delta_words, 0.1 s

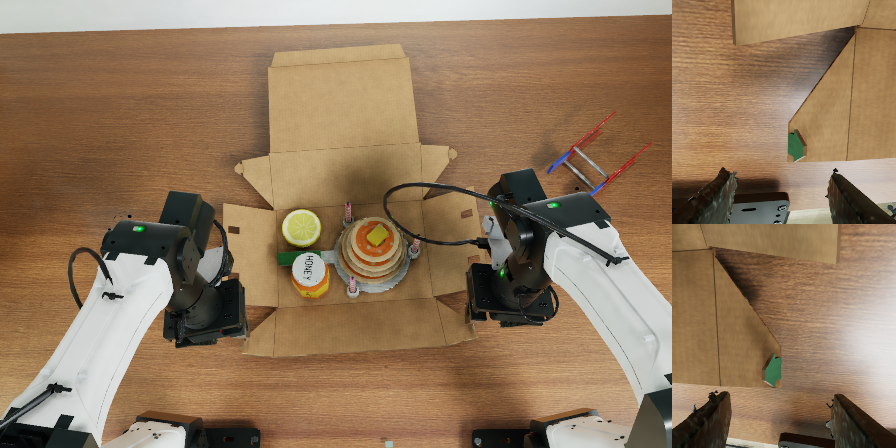R 185 780 164, -17 97 -20, 99 16 -5, 48. L -178 779 142, 20 96 -19, 97 -18 15, 48. Camera 867, -3 93 36, 100 3 0

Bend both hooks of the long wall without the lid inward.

R left 4 down 19 near 7 tipaway 1 ccw 1 open 1 L right 4 down 13 near 5 tipaway 1 ccw 1 open 1
